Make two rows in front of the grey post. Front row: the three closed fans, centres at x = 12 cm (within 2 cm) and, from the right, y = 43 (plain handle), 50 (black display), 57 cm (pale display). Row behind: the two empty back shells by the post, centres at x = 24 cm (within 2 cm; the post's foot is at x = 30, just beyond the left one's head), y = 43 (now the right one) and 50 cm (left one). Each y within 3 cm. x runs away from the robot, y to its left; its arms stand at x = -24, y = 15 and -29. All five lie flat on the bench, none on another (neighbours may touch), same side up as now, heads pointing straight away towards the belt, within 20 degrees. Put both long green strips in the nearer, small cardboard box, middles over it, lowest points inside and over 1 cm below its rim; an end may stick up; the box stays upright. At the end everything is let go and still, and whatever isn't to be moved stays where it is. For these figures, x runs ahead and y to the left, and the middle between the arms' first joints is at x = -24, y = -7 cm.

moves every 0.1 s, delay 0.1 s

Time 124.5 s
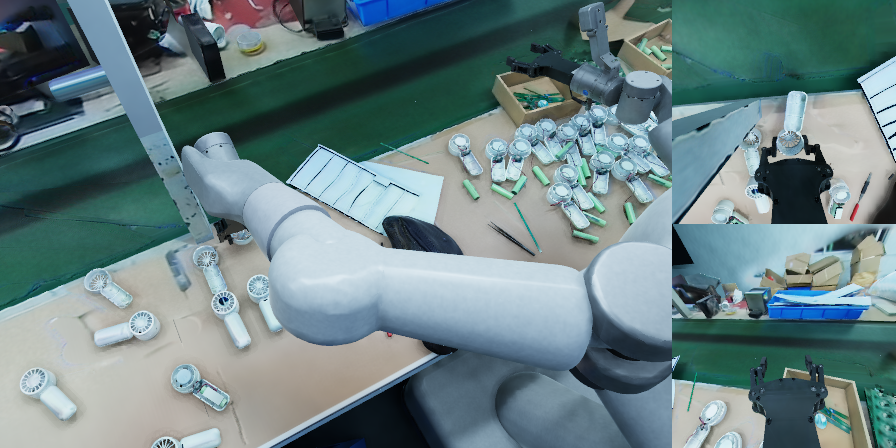C560 R600688469442525577580504559071e678685348 L452718371494599512591500542047e500621307

hold
hold
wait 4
L502500500500505501490
L504499500500510503490
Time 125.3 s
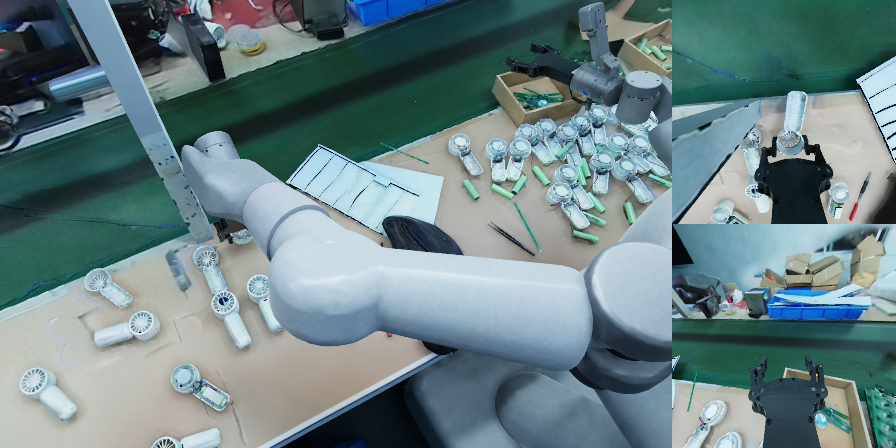C560 R600688469442525577580504559071e678685348 L452717371494599512591500541047e500620307

L508499501499519505490
L511498502498527506490
L514498502497533507490
L515498501497536508490
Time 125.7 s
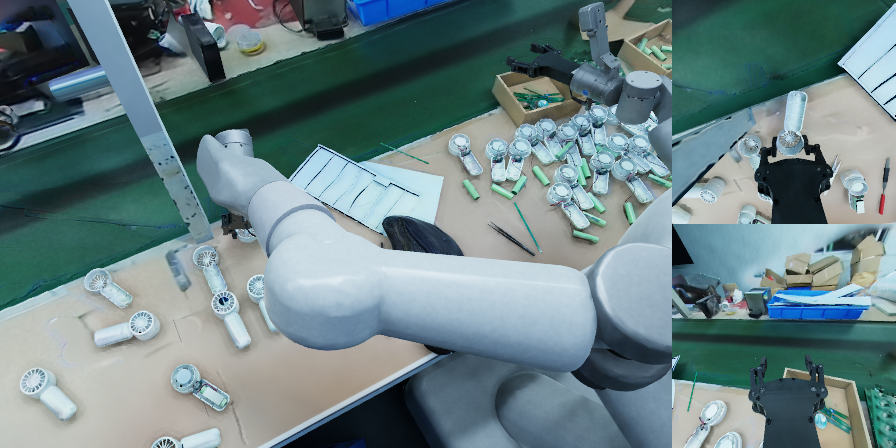C560 R600688469442525577580504559071e678685348 L455716372490599513599509511047e499616305

L517498501496537508490
L517497502495538508490
L516497502495538508490
L516498502494537508490e499497492
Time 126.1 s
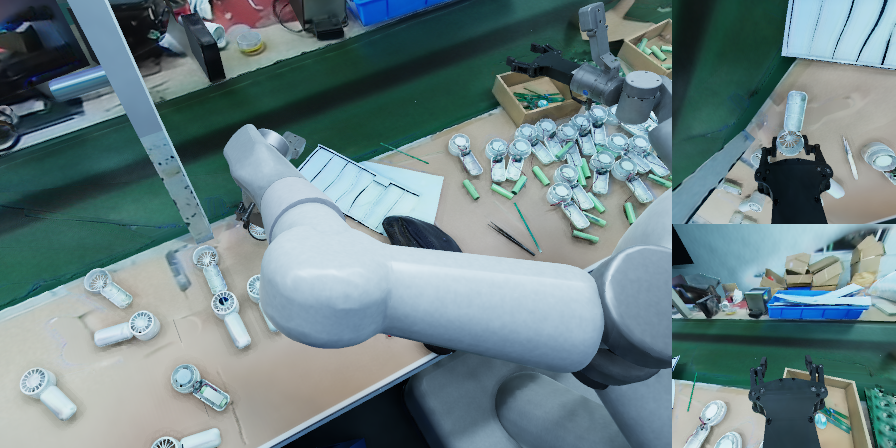C560 R600688469442525577580504559071e678685348 L461715373485598514588520457047e499611303

L514498501493537508490e499501493
L513499501493537506490
L504499498492537505490
L495498497491537505490
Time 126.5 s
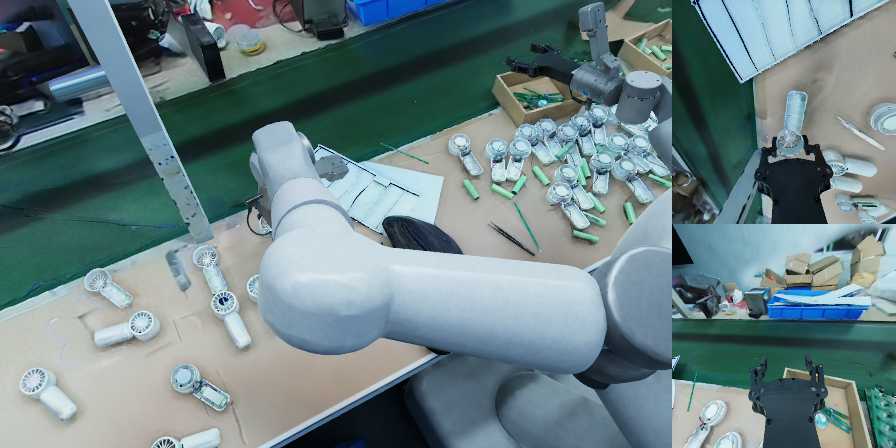C560 R600688469442525577580504559071e678685348 L465714374482597514549521416047e499609301

L487498495490537505490e500507502
L483497495490536504490e499512502
L483500494490535502490
L482500494490536502490
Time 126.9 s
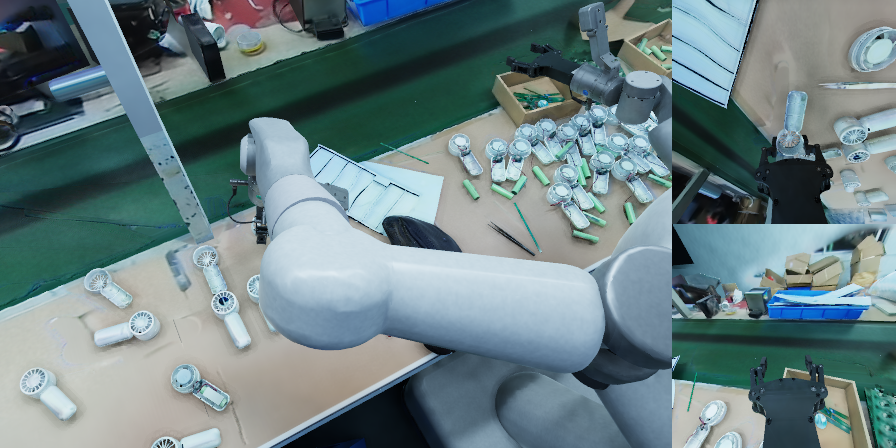C560 R600688469442525577580504559071e678685348 L460713373483598511496510401047e499610303

L482500495491534502490
L482500493491532502490e502510511
L485500494491529501490e502512510
L489501496493526499490
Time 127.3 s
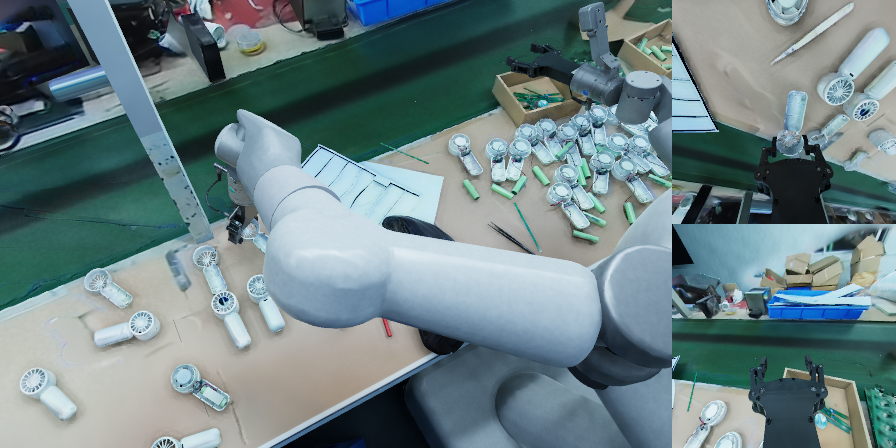C560 R600688469442525577580504559071e678685348 L453712372484599506447497415047e500611308

L491504497494523500490
L491507496495519500490
L494514496496512500490
L496518496497506500490
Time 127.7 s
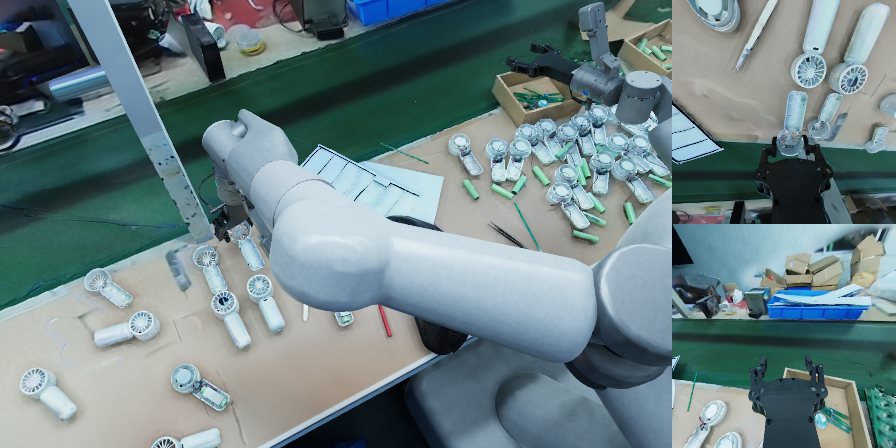C560 R600688469442525577580504559071e678685348 L450712372486599505425493435047e501614312

L499518496498503500490
L499514497
L499508497499500500514
L500504497499500500512
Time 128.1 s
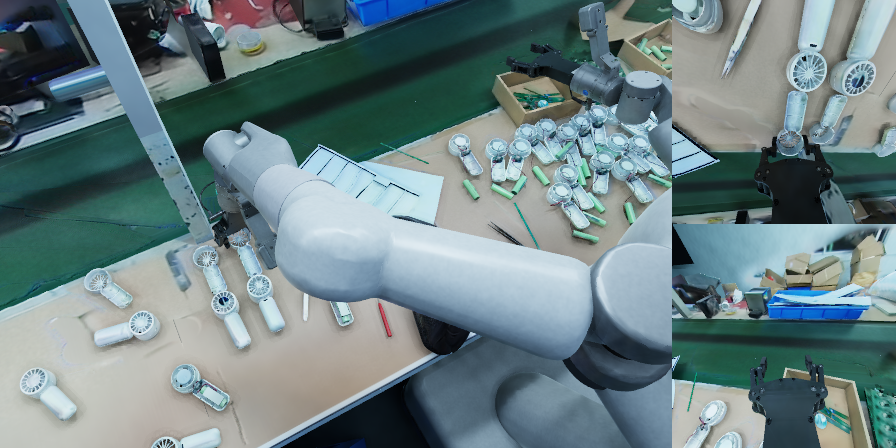C560 R600688469442525577580504559071e678685348 L449718371487599504421492439047e502618315

L499502497499500501510
L500502498
L500501498
L499501498
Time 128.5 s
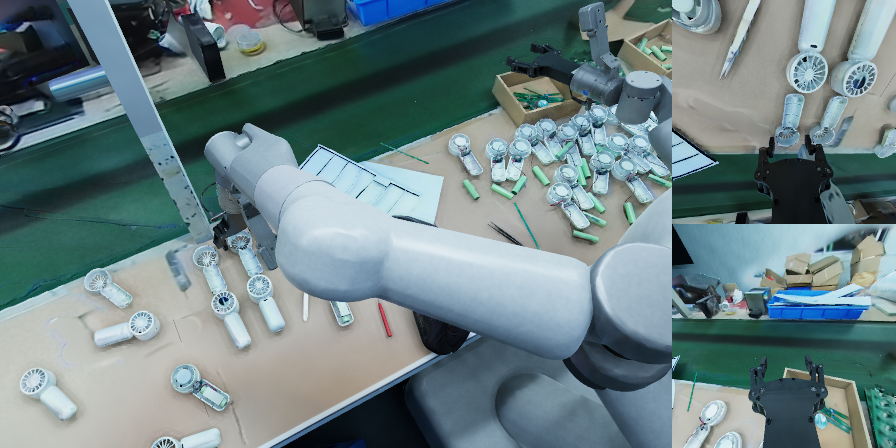C560 R600688469442525577580504559071e678685348 L449719371486599503421491439057e502618315

hold
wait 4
L501492500
L502483500
L500477486503499503500
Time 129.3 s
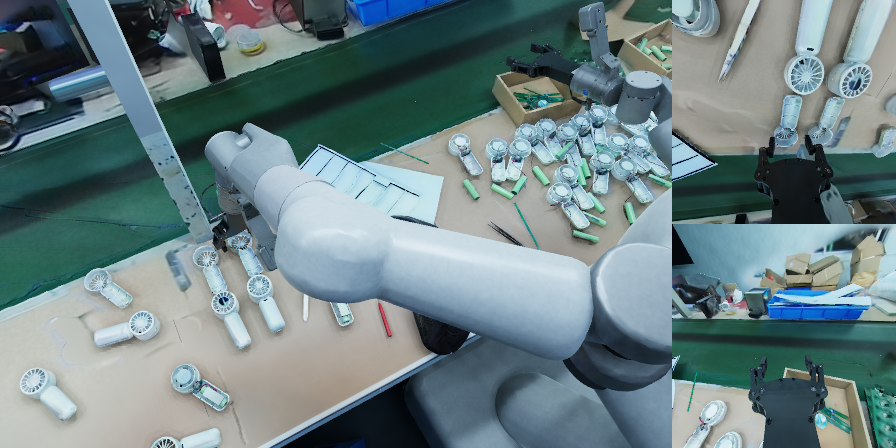C560 R600688469442525577580504559071e678685348 L449718370486599502421490439057e502617313

L498477470506498507500
L488487453508495508500
L480497448510493508500
L466501446509491506507
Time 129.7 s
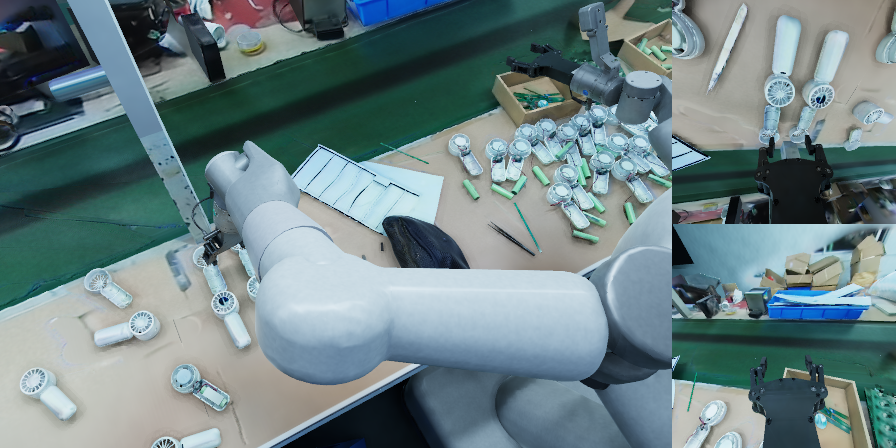C560 R600688469442525577580504559071e678685348 L445711356475596509426487434057e498611293

L459501451509491503507e503511459
L451499456509490501505e503512474
L450502454509489500500
L456501460508491501500
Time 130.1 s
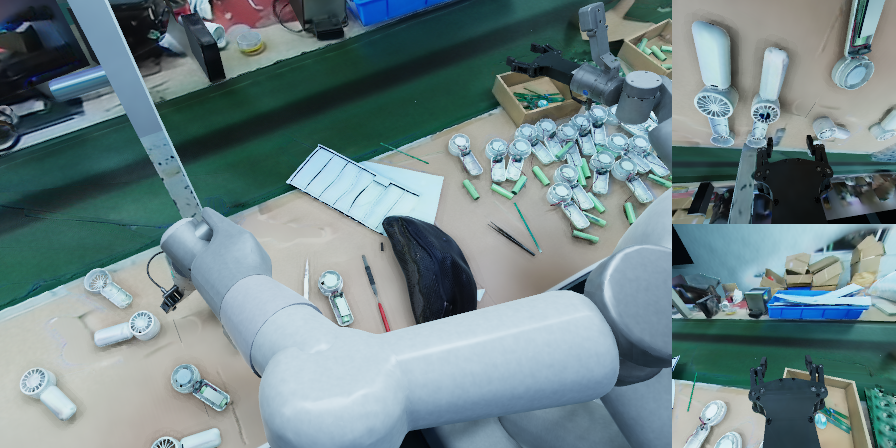C560 R600688469442525577580504559071e678685348 L428712337469593518435493424063e499614278

L463501464506492501500
L474501475504494500500
L483501484502496500500
L493501495
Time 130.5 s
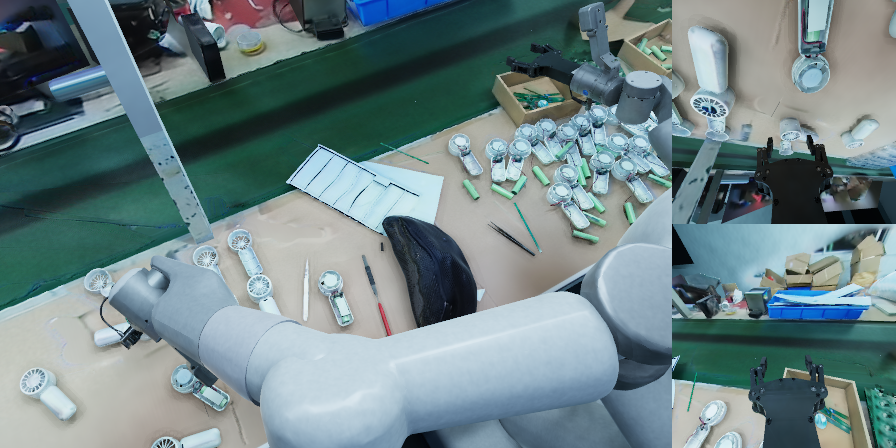C560 R600688469442525577580504559071e678685348 L415712324467592522443499418063e499616277

L498501499
hold
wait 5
L499504502
L498509504
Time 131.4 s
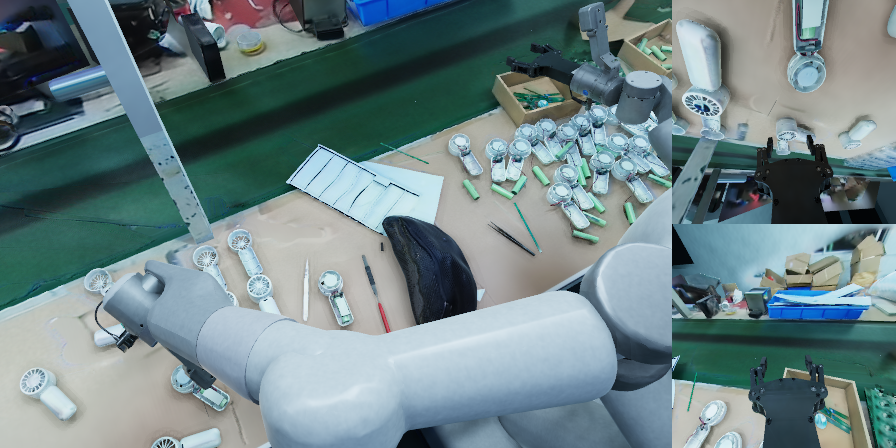C560 R600688469442525577580504559071e678685348 L413712323466591523444500417063e499617279

L497517505
L497522504
L497521502
L498518500
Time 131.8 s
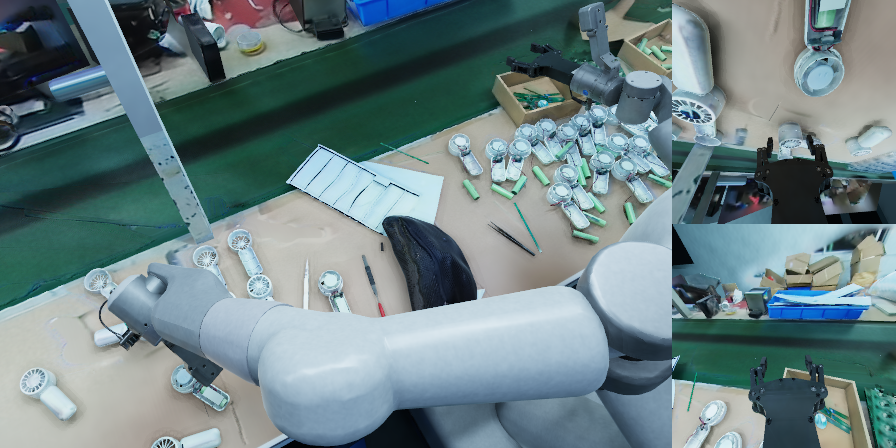C560 R600688469442525577580504559071e678685348 L412718326466591523444500417063e498620284

L498512499
L499508499
L499503500500500500460
L500501500500500500460
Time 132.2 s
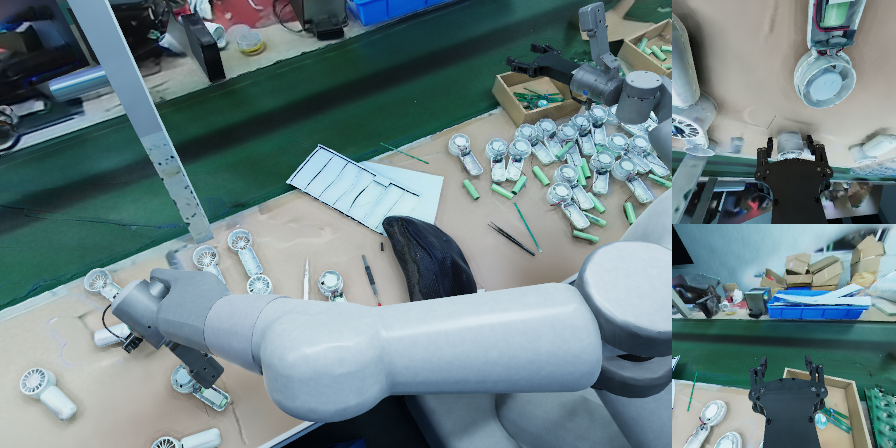C560 R600688469442525577580504559071e678685348 L411723326466591522444500417058e498624288

L500500500500500500460
L500500500500500500460
L500500500500500500460
L500500500500500500460
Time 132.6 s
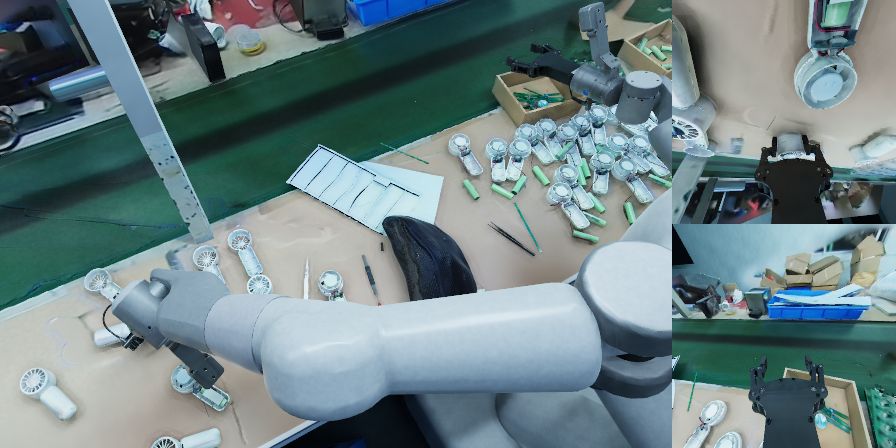C560 R600688469442525577580504559071e678685348 L411723326467591523444500417047e498624288

L500492500
L500484500
L499479501
L499480501
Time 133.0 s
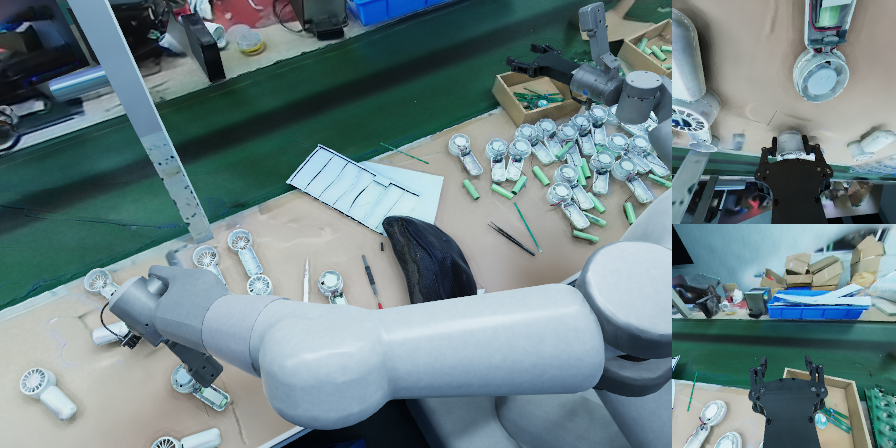C560 R600688469442525577580504559071e678685348 L412720326467592522443500417047e498622287

L499488501
L499495500
hold
hold
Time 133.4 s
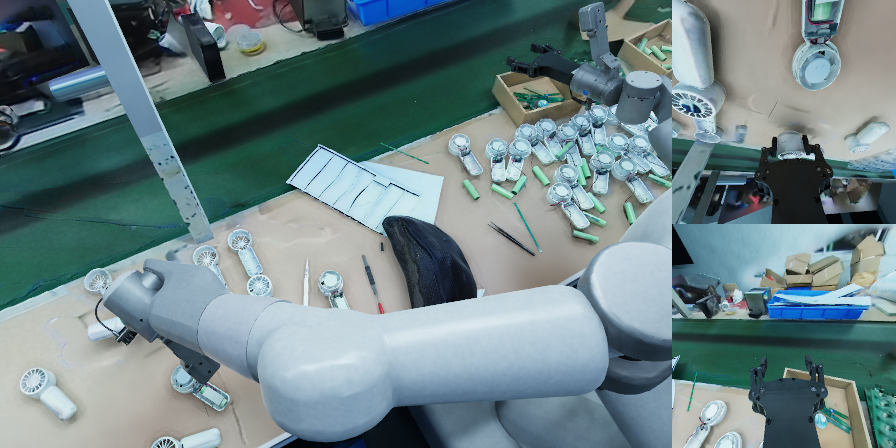C560 R600688469442525577580504559071e678685348 L411716326467591523444500417047e498619284

L501493499500498500490
L503487498500496500490
L507488502502486501490
L510491506504477501490
L516494509506472501490
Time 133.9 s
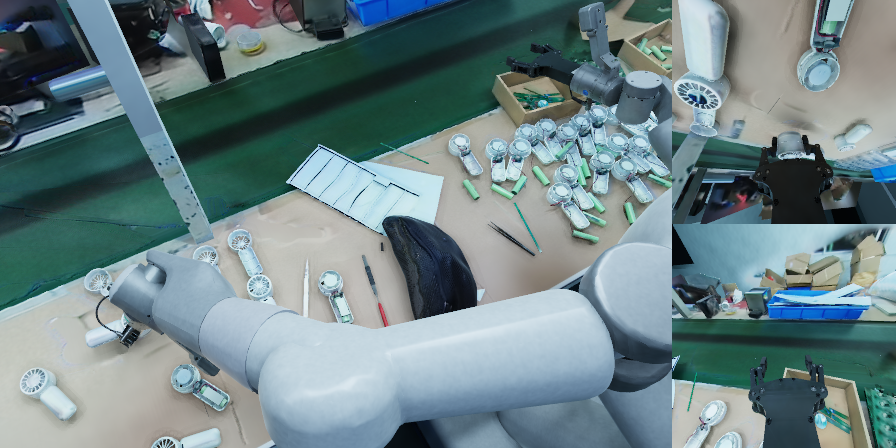C560 R600688469442525577580504559071e678685348 L413713324462591517457499410047e499617279

L516496508506467502490
L518498507507466503490
L518499507507467503490
L519500504506466500490
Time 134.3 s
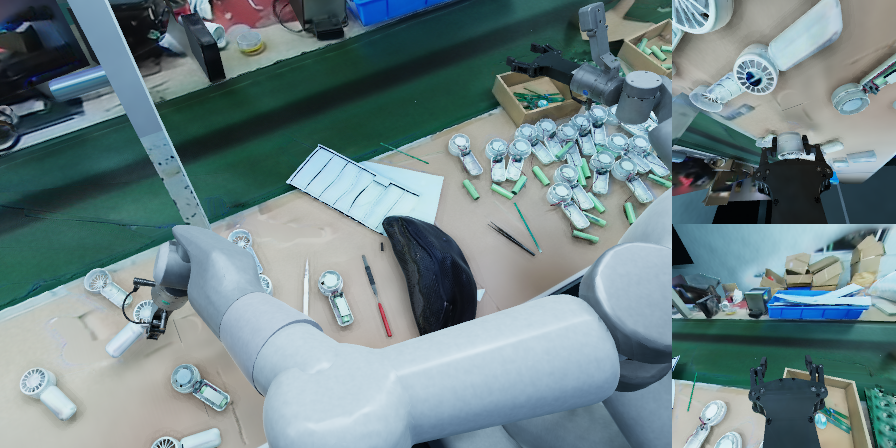C560 R600688469442525577580504559071e678685348 L418711327453588505505508400047e499617275

L519499506505465499490
L518499508503466497490
L518499508502467494490
L514498507501468496490e498510530
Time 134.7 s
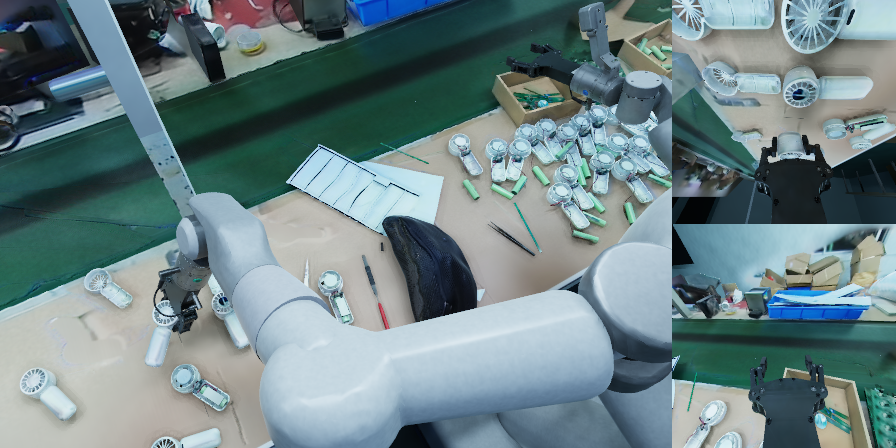C560 R600688469442525577580504559071e678685348 L426711327458590486554512417047e499618281

L512499506499469497490e499511532
L513503505498472498490
L510502504498475500490
L507511501498484500490
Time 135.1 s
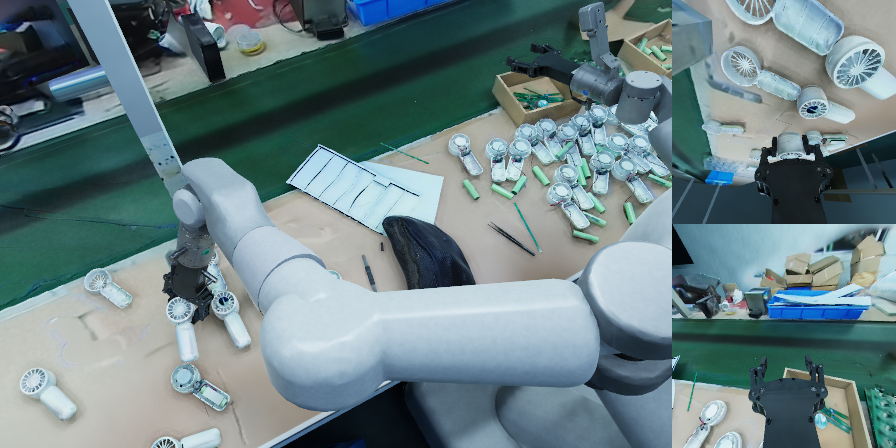C560 R600688469442525577580504559071e678685348 L432710329471591469585509448047e498622294

L502520500499491500490
L500523497499496500490
L498521497
L499516498
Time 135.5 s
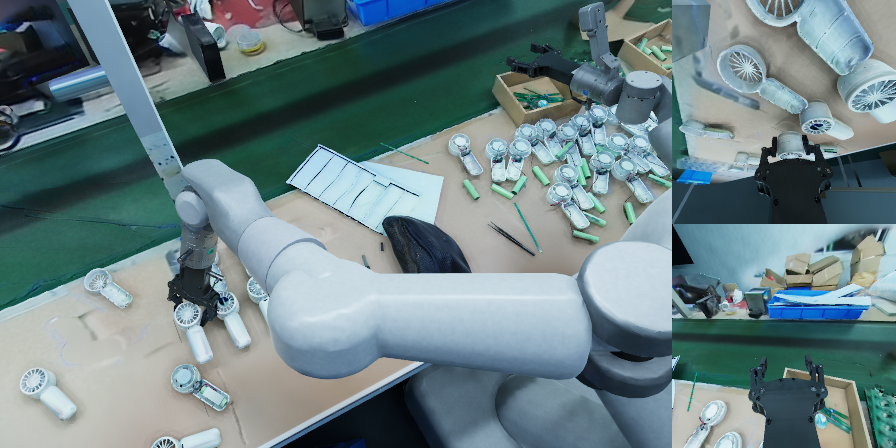C560 R600688469442525577580504559071e678685348 L432717328475590465590508458047e499626301

L500512499e502501508
L500506500500500500514e501498506
L497499499499501501512
L498498501500500500510
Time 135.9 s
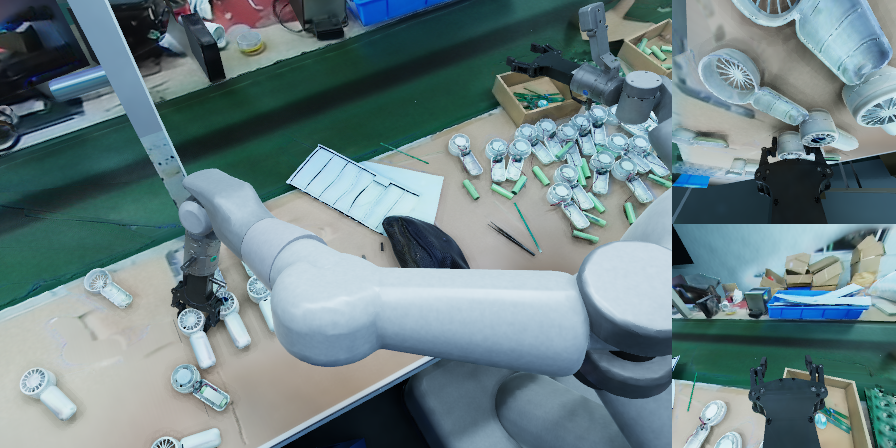C560 R600688469442525577580504559071e678685348 L433722328476590464591508458052e500627304

L498499501
hold
hold
hold
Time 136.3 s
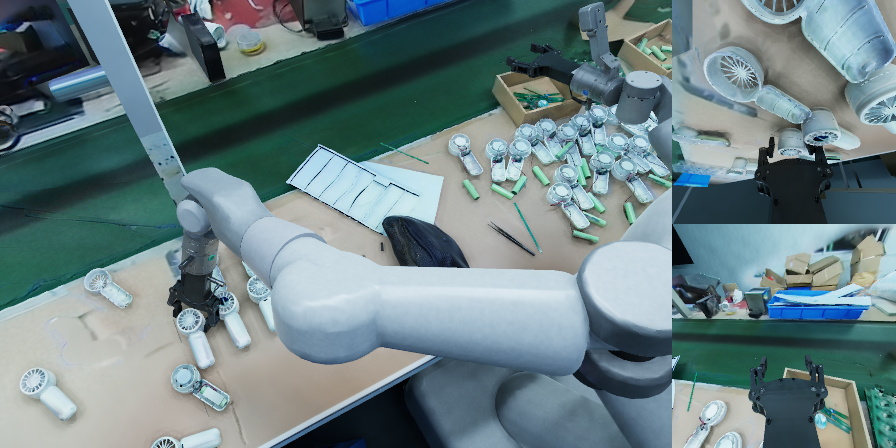C560 R600688469442525577580504559071e678685348 L432721328476590464591508458057e500627304

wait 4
L501494500
L502488501
L502474504
L504465507
L504462509
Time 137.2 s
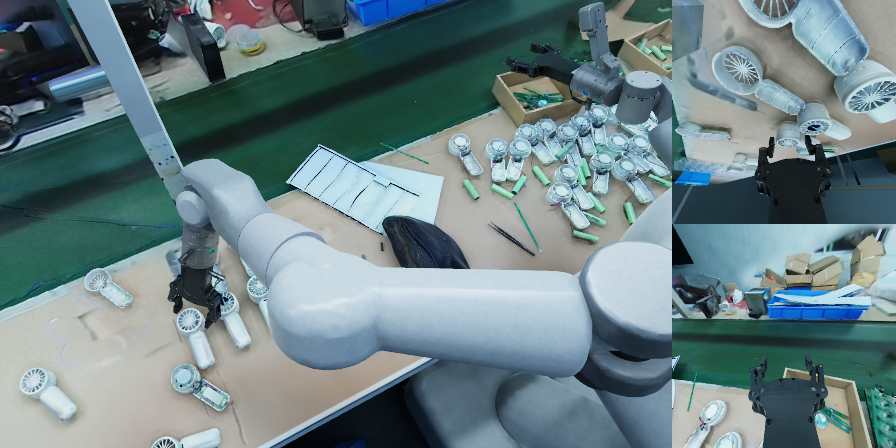C560 R600688469442525577580504559071e678685348 L434715329476590464591507458057e499623302

L504463508
L502473505
L500482504e499482498
L500492501e500487501
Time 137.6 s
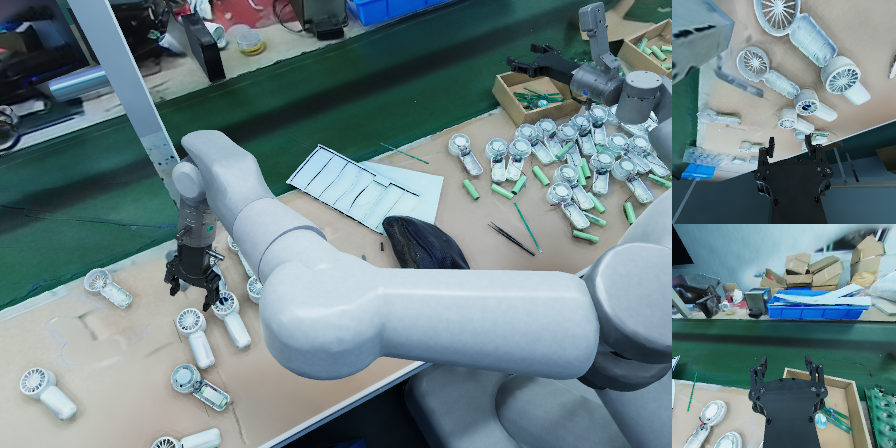C560 R600688469442525577580504559071e678685348 L436703331477590464591507458057e498617299

L497494501
hold
hold
hold
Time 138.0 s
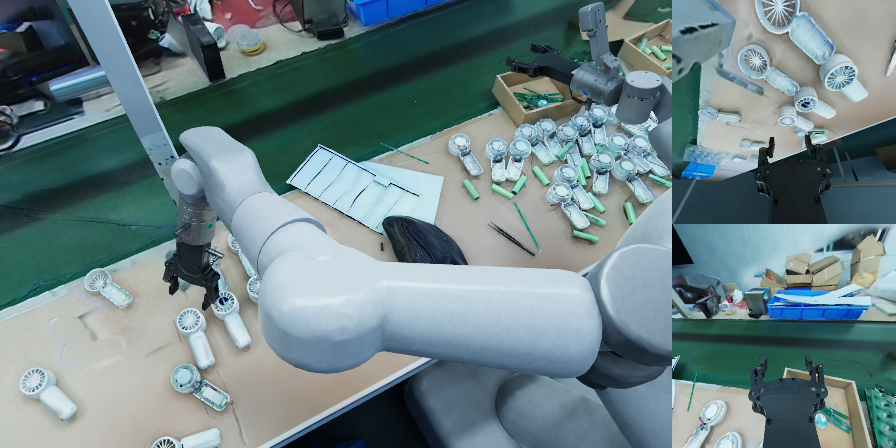C560 R600688469442525577580504559071e678685348 L435701331476590464591507458057e498614299

R494503496498499498474
R489506492497499496474
R476508483495497491482
R467512476492496488500
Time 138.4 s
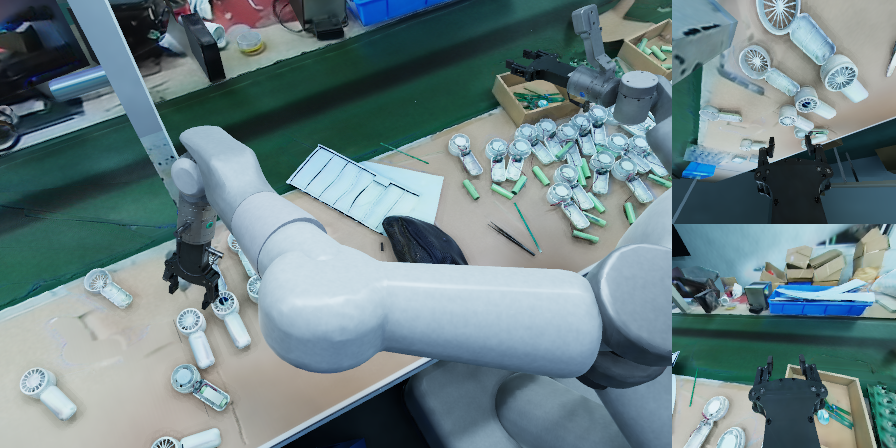C560 R597691467443532576580502560047e676685349 L435701331476590464591508458057e498614299

R457513471490494487500
R453515468489493485500e480498523
R454514469489492486500e478496526
R457514472490491487500
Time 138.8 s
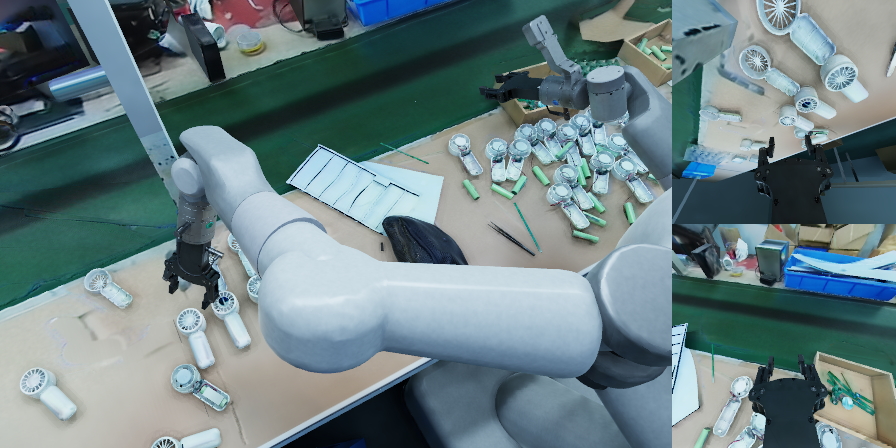C560 R582699454447555564575495566046e669684355 L435701331476590464591508458057e498614299

R461514474490492489500
R463513475491493489500
R464513476491493489500
R463512476490492490500
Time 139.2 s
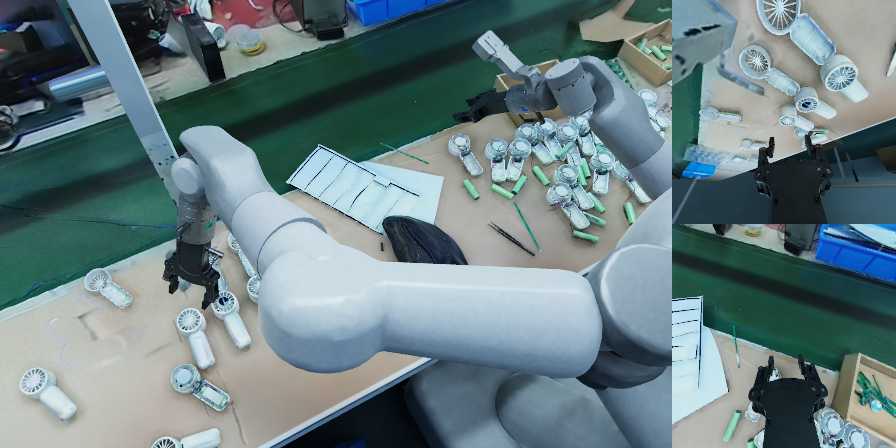C560 R569705444451571551567493574046e659682362 L435701331476590464591508458057e498614299

R466518476489491486500e495462572
R462523471488489483500e478456566
R463523473488489483500e466455554
R466518478490490485500e460457540
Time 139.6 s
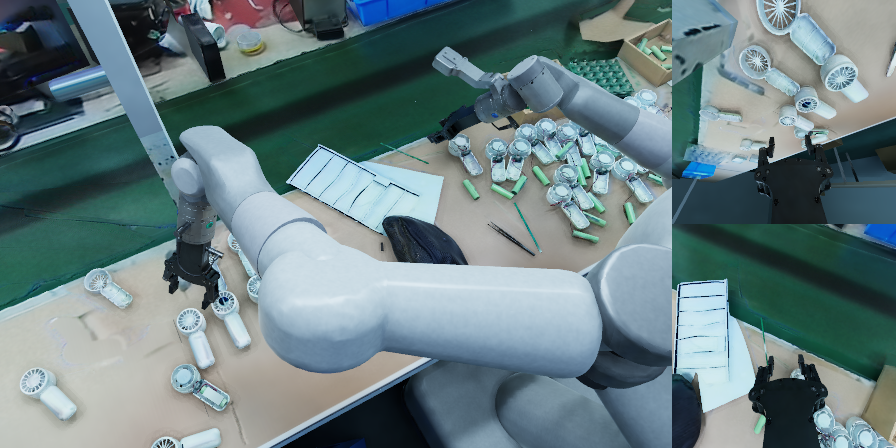C560 R553712431455584531556500583046e655672382 L435701331476590464591508458057e498614299

R476507491496494491500
R485504494497497495500
R493503496498498498500
R497499500e499493506
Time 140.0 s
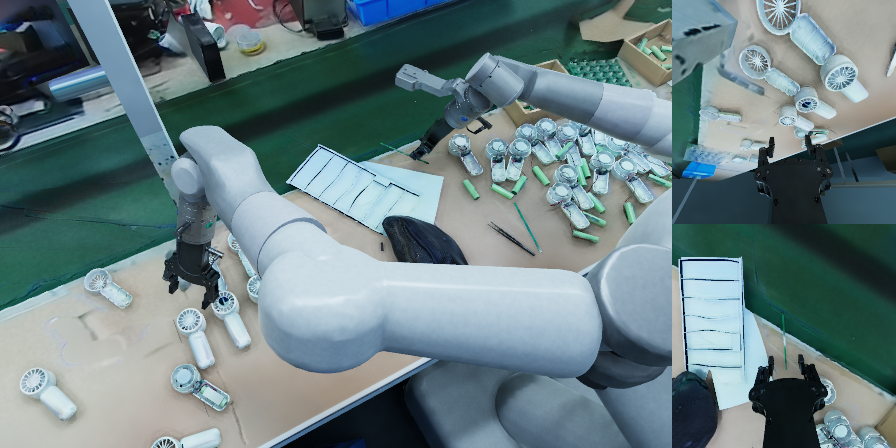C560 R544717426464591520550500587046e644661391 L435701331476590464591508458057e498614299

hold
R501499503
hold
hold
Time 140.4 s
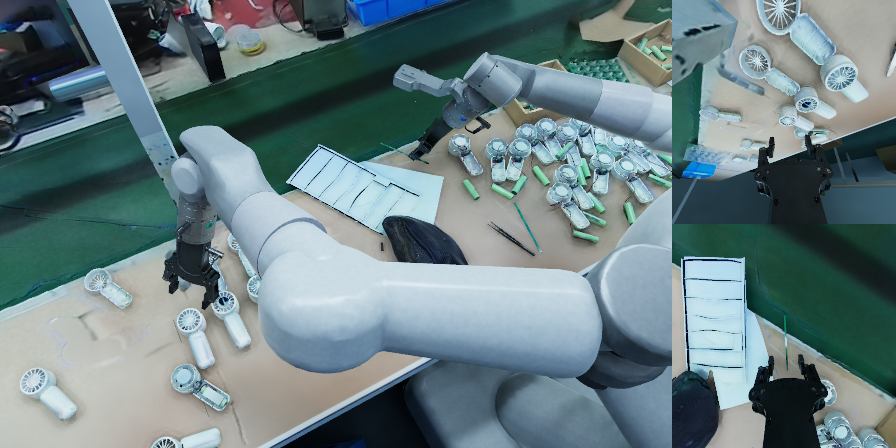C560 R544716425464591520549500587046e643660392 L435701331476590464591508458057e498614299

R495503504500500500470
R489506507500500500470
R485509509500500500480
R484511510500499500495e483476511
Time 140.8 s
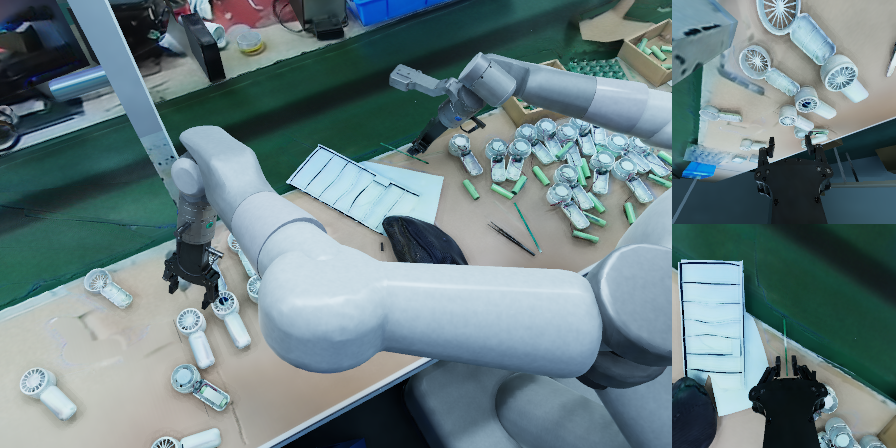C560 R541718427463591520549501587018e641657393 L435701331476590464591508458057e498614299

R490512508e488478510
R497511509
R499510502
R500507499
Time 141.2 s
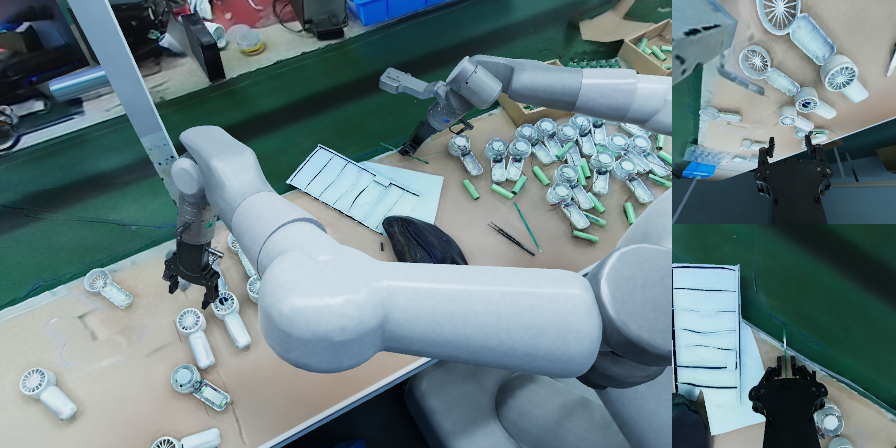C560 R537723430463591520548501587016e637651396 L435701331476590464591508458057e498614299

R500505499
R499505499e498491505
R500506499e498490506
R502504503
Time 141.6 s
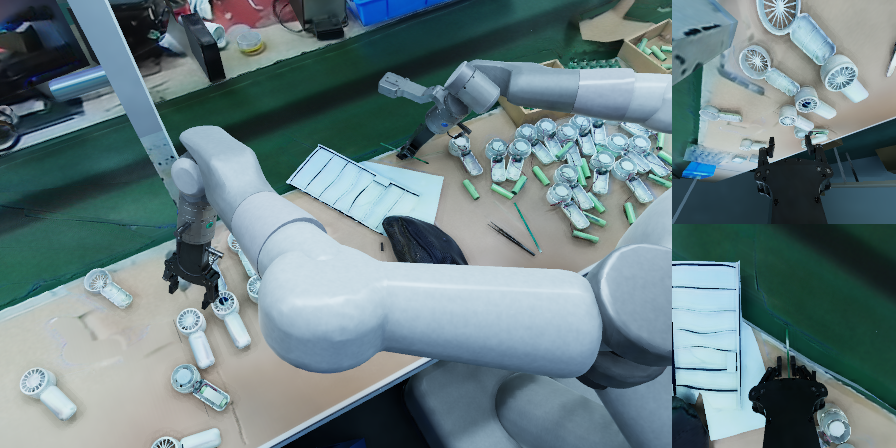C560 R536725429463591519548501588016e637650396 L435701331476590464591508458057e498614299

R502503501
R503503500
R503503500
R502503500
R502503500
R502503500
R502503500
R502503500
R502503500
R502503500
R502503500
R502503500
R502503500
R502503500500500499496
R502503500
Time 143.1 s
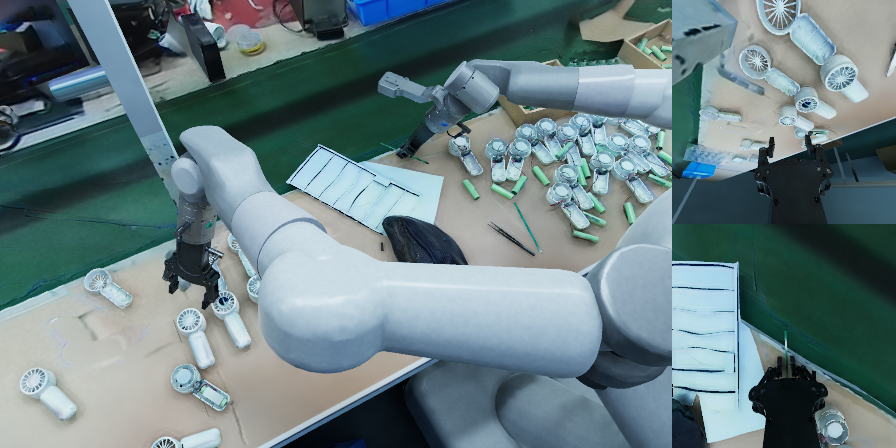C560 R536725430463591520548501588015e636649397 L435701331476590464591508458057e498614299

R502503499
R502502499
R501502498
R501502498
R501502499
R501503499
R501503498500500499489
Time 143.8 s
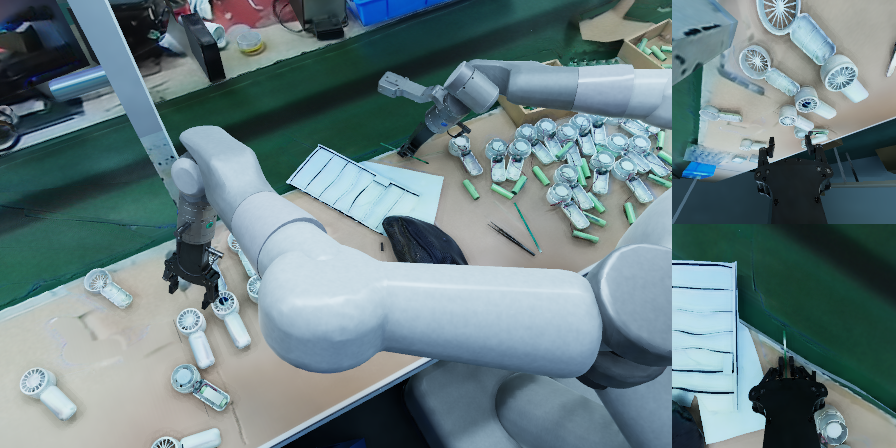C560 R536725430463591520548500588011e636649397 L435701331476590464591508458057e498614299

R501503498500500499489
R500502497
R500501498
R500501498
